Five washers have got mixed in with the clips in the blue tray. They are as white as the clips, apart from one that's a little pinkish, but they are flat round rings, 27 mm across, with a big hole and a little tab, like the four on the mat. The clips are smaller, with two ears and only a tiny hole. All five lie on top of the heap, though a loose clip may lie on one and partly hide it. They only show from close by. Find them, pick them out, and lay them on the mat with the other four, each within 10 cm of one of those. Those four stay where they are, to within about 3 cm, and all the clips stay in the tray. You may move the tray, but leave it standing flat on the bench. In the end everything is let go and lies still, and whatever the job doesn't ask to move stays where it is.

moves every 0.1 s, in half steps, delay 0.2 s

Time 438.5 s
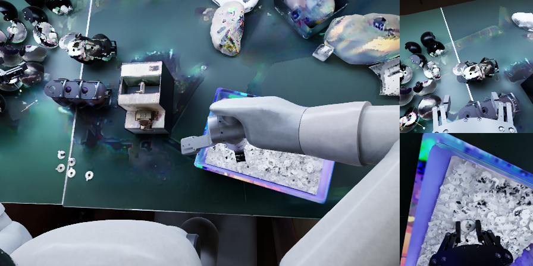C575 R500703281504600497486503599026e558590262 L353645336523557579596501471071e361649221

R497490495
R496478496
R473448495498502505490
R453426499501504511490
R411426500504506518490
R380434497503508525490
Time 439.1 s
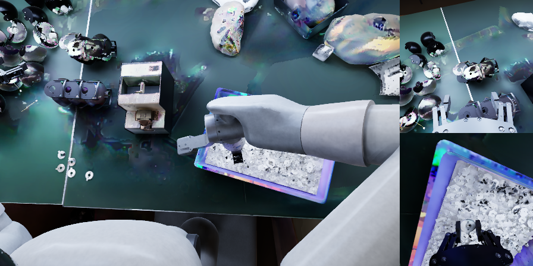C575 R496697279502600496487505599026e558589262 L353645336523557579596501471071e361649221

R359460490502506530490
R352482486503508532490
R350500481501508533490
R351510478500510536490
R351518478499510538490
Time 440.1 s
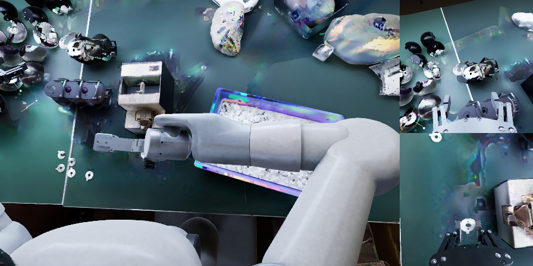C575 R432689277451587507506495600026e543618265 L353645336523557579596501471071e361649221

R352518480501510533490e412584466
R353520479500510531490e404580458
R360526478496508529490
R368530481498506523490
R401534484499504516490
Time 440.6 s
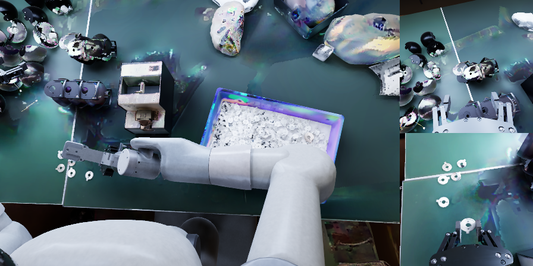C575 R393694275426566515518497598026e521639258 L353645336523557579596501471071e361649221

R428534485498502510490e434526466
R460534491e459520471
R473526491
R487518497
R493512499
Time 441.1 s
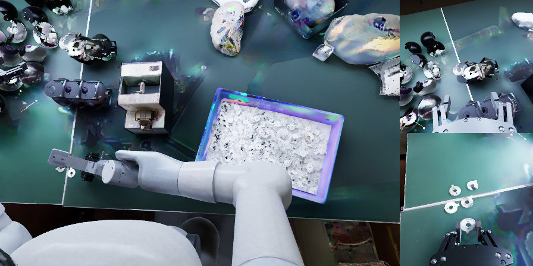C575 R374703273420558517521499598026e505646251 L353645336523557579596501471071e361649221

R495504498501500502514
R496498497501500502509
R499498498500500500506
hold
hold
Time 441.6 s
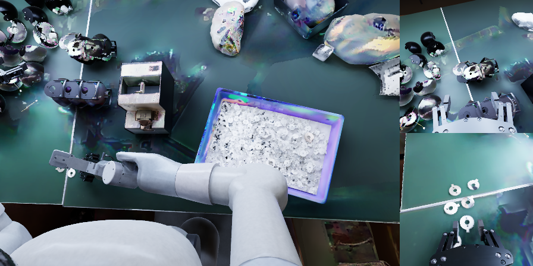C575 R373705273420557518521499598034e503646250 L353645336523557579596501471071e361649221

R497496499
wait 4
R504488500
R509476500
R542462504503494496500
R572454505505486493500
R610458510512476488500
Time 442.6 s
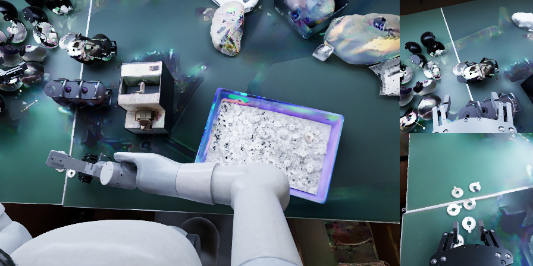C575 R374701271420558516519499598034e506645252 L353645336523557579596501471071e361649221

R635466511517468485500
R652478514521462479500e624432534
R655484515522460476500e615422526
R652482514522458476500
R654482513523452475500
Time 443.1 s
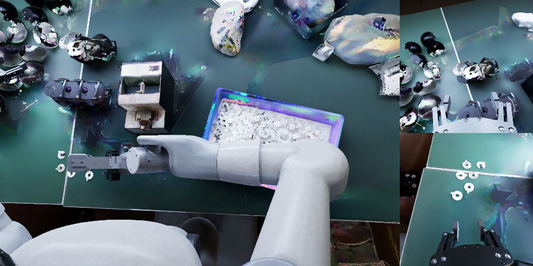C575 R399693270424565503494489599034e527635260 L353645336523557579596501471071e361649221

R650482515525450474500
R647480517525452474500e572410496
R642480517525452474500e565422483
R640480513523452475500
R641484510523452475500
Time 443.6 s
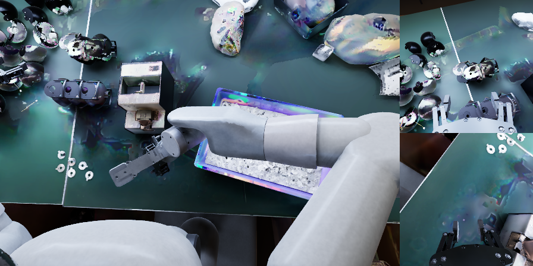C575 R439688270445582486445477580034e550609264 L353645336523557579596501471071e361649221

R641484510523452475500
R645490509523452475500
R648494510523452475500e554464442
R648502507522454476500e555478430
R647508503520458477500
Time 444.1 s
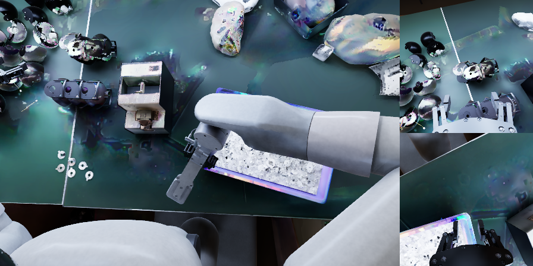C575 R474685270472595485411480540034e563594256 L353645336523557579596501471071e361649221

R647520499516464479500
R645526500515466481500
R622536498511474486500
R598544496508484489500
R563544496503492492500
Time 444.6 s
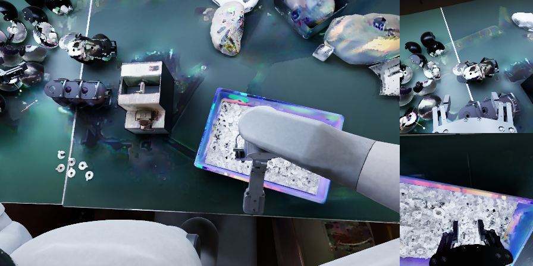C575 R510690272494600495400495501034e575589239 L353645336523557579596501471071e361649221

R538540492
R518528496
R511520495
R505510497
R505506497
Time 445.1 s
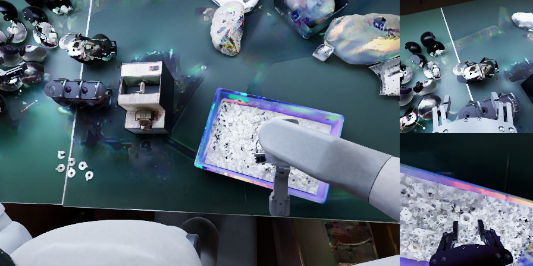C575 R521698271499600498400499495034e577590233 L353645336523557579596501471071e361649221

R504504500
R504502500
R504502500
R504502500
R504502498
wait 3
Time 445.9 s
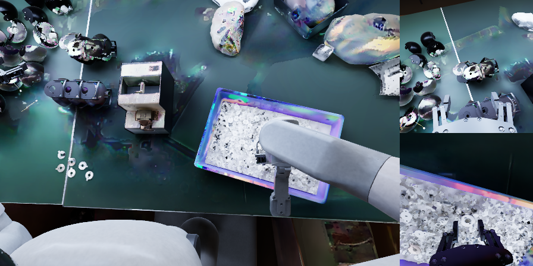C575 R521699271499600497400499495034e577591233 L353645336523557579596501471071e361649221

hold
R500506500502498499500
R500510500
R496508497
R497508499
R498512501
R500508500
R500506500
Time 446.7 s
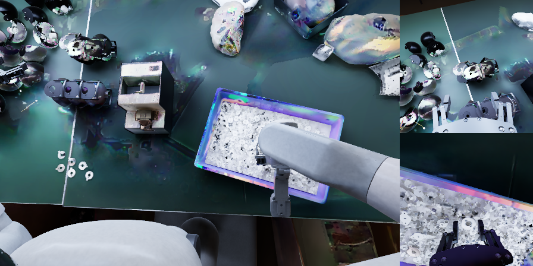C575 R522701271500600498400500495034e577591233 L353645336523557579596501471071e361649221

R498504501
R498504501
R498504501
R498504501500500500482
R498506501500500500482
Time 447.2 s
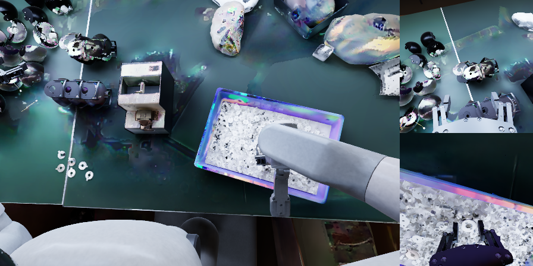C575 R522702271500600498400500495034e576592234 L353645336523557579596501471071e361649221

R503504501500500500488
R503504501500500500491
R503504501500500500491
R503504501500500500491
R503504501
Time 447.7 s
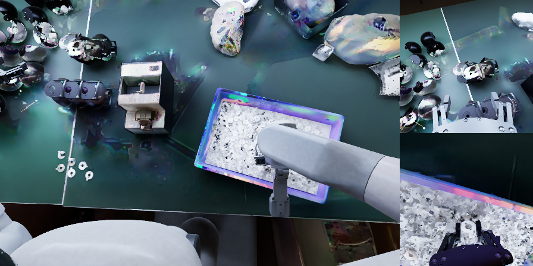C575 R521702271499600498400499494026e576591234 L353645336523557579596501471071e361649221

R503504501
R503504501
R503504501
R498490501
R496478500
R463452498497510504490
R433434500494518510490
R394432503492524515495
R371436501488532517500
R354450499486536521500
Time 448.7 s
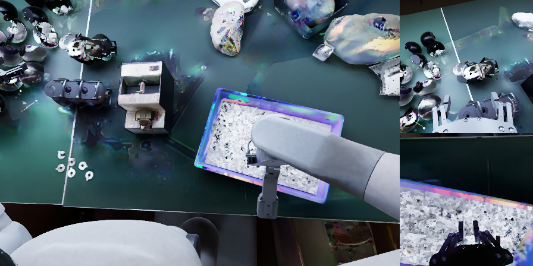C575 R512693269495600493400495505017e576590236 L353645336523557579596501471071e361649221

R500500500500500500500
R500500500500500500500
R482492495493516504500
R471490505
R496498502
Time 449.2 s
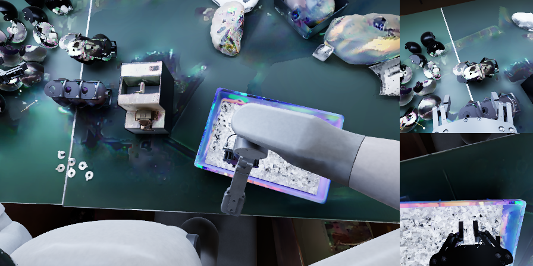C575 R497687268486598488403489523016e573590243 L353645336523557579596501471071e361649221

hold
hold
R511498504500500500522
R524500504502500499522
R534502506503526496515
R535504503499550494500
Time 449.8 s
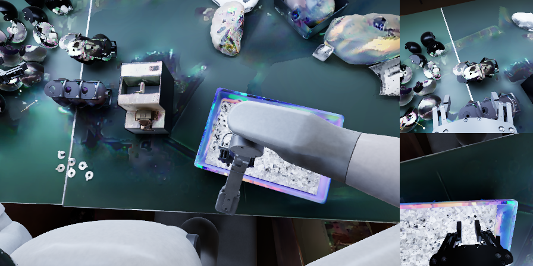C575 R496686269485598488403488523029e572590243 L353645336523557579596501471071e361649221

R530504498498558492500
R528504497498558492500
R523504497498558492500
R522502500498558492500
R519502497501556493500
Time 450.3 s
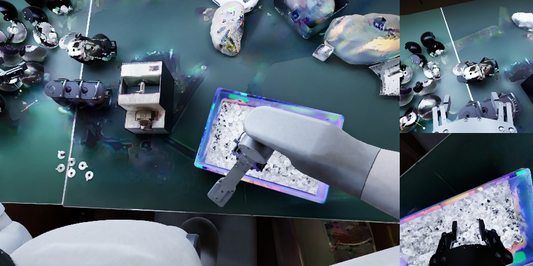C575 R504687270488599495423494563037e576590236 L353645336523557579596501471071e361649221

R520504499501556493500
R519506497498558492500
R520506499498558492500
R521508498498556492500
R524508499500556491500
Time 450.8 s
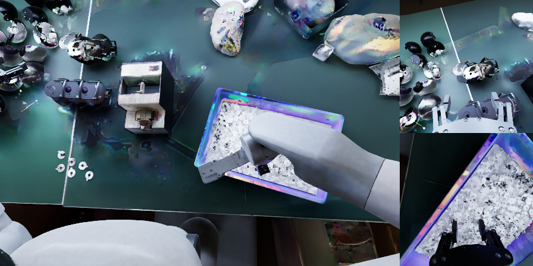C575 R509688271493600499461498592037e577591233 L353645336523557579596501471071e361649221

R524516499499544494500
R526522498500532496500
R520520499499518498500
R510516497
R504508500
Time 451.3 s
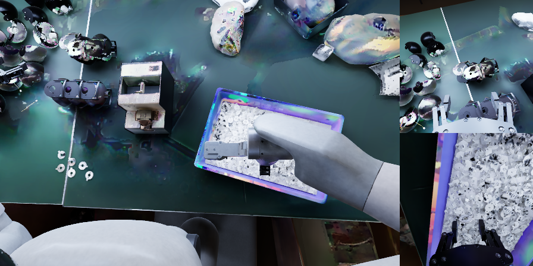C575 R515692271499600501504499600037e577593232 L353645336523557579596501471071e361649221

R502504499
hold
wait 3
R504508498
R505518497
R507526496499506498500
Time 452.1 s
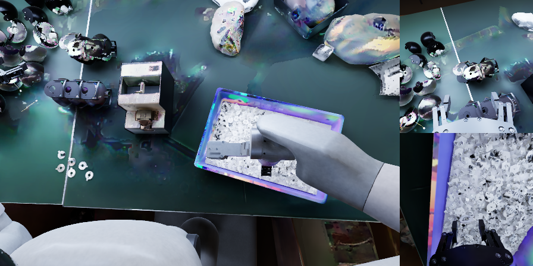C575 R516693271499600500505500600037e577594231 L353645336523557579596501471071e361649221

R504532496499510498500
R500526496500506500500
R498518496
R499508498500500500482
R498502501500500500482
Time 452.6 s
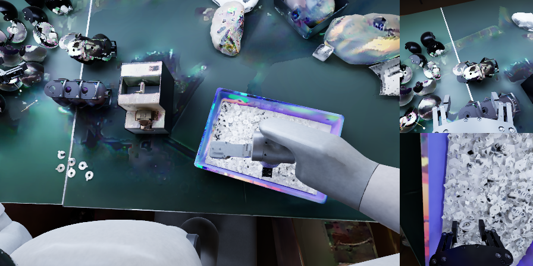C575 R517699270500600501510499599037e577596232 L353645336523557579596501471071e361649221

R498500501500500500487
R498500501500500500494
R498500501500500500494
R498498501500500500495
R498498501500500500505
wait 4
R497490499
R493480499
R470458502500500504500
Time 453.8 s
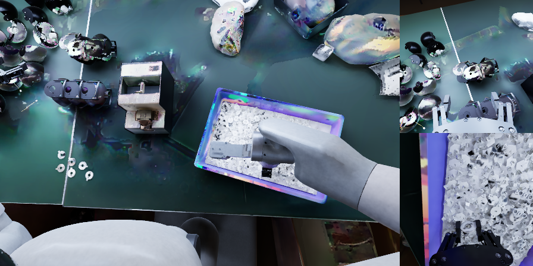C575 R517700270500600500510500599026e576597232 L353645336523557579596501471071e361649221

R449442501502500508500
R408438503504500513500
R377444503504500518500
R357460499505498524500
R352474495504500527500
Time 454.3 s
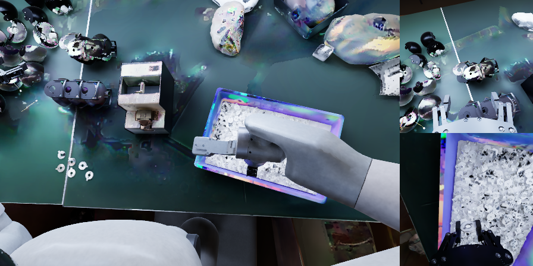C575 R504688271493600501512499599026e575597236 L353645336523557579596501471071e361649221

R350490494503500528500
R352498504507500528500
R351510500504502531500
R350522494501500533500
R350528498501502533500e432570529
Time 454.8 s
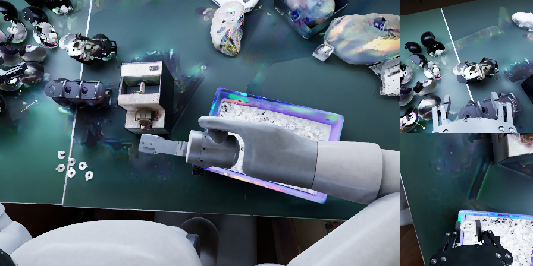C575 R467683272470595508514497599026e563610250 L353645336523557579596501471071e361649221

R352530502503502534500e428562527
R356532507503502532500
R358534510502502530500
R356530516503502530500
R355528518503502530500
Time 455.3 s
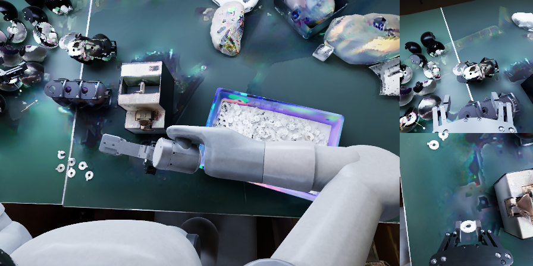C575 R430689275443581512517498598026e546627256 L353645336523557579596501471071e361649221

R358528524503502528500
R359530527502502526500e392552489
R367532528502502521500e389546483
R372536525500502518500
R402538519502500513500
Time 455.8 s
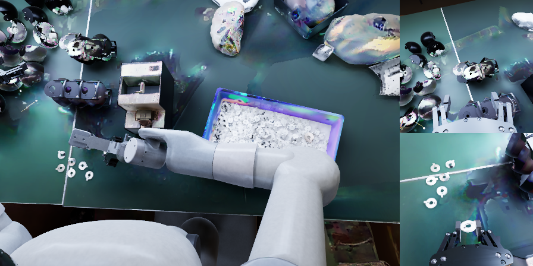C575 R395695283425564516520498598026e523639257 L353645336523557579596501471071e361649221

R431540514502500508500
R463540507
R479534502
R490524498
R496516497
